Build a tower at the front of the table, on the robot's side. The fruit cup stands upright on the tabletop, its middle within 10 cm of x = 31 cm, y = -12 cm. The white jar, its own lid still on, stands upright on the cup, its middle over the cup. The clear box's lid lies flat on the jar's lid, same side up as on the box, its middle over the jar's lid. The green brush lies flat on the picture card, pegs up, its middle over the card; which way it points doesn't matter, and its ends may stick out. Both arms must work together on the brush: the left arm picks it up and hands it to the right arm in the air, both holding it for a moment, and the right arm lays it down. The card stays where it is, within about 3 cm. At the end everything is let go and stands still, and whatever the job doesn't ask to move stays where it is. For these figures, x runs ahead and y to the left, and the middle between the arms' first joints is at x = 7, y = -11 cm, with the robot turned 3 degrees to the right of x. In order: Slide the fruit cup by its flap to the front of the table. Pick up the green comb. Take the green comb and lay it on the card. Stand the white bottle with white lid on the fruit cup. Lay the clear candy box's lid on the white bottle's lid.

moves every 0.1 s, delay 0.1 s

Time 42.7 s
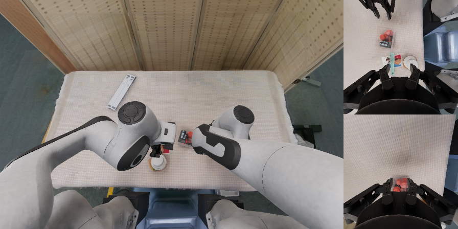C567 R539693304485599504473500404045e553548222 L486670294516599498485501401061e415551211

L532565563497509490486
L528559559499509493494
L522545548500507497494
L518534538501506499500
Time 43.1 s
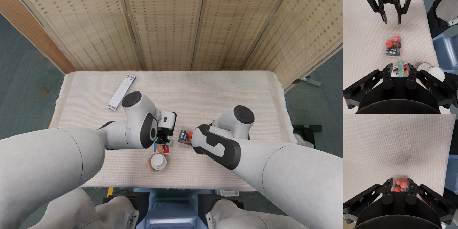C567 R539693304485599504473500404045e553548222 L493685308532594492478499403046e434549234

L513522526501504501500
L511513516500503501500
L509507509
L508505505
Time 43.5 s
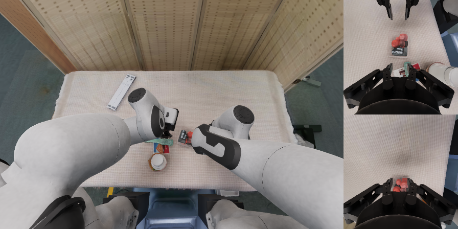C567 R539693304485599504473500404045e553548222 L495691315532594492474501403045e445552242

L507504502
L507505501
L506505501
L504504501
